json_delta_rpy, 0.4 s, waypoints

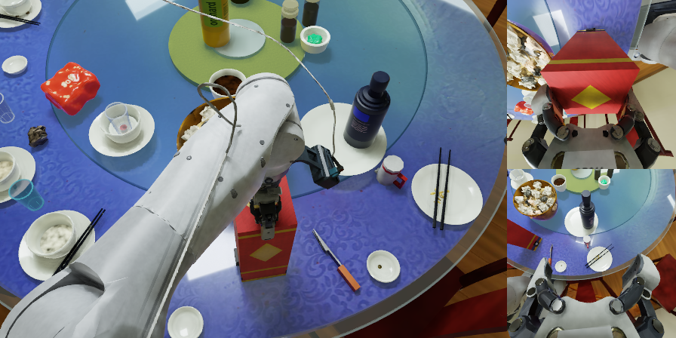R 455 -436 383, 75 31 -58, 39 -92 1, 126. L 438 7 264, -1 1 -100, -100 1 1, 112. Camera 137 77 900, 51 -9 -85, -18 -98 0

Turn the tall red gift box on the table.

{"left": {"position": {"x": 10.4, "y": 32.7, "z": 3.9}, "rotation": {"roll": -0.4, "pitch": -0.6, "yaw": 11.1}, "grip": 0.57}}
